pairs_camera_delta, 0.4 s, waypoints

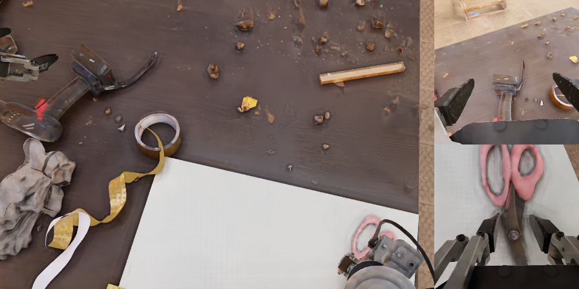R 267 237 875, 21 16 96, 79 55 -27, 44. L -316 -174 816, 43 -37 82, 85 47 -23, 100. Camera 922, 0 -43 -90

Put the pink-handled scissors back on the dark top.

R: position x=-1 y=-12 z=-24 rotation rx=+0.0 ry=-0.1 rz=-0.1 grip=+1
